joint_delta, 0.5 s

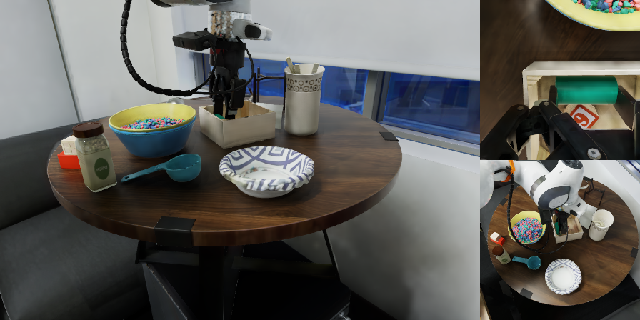R joints -13 23 16 -104 -6 119 24, 611 20 47, -12 2 -99, 32 95 -2, 60. Camera 152 -479 258, 65 64 -42, 69 -72 -3

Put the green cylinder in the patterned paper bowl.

R425375481458533444387460
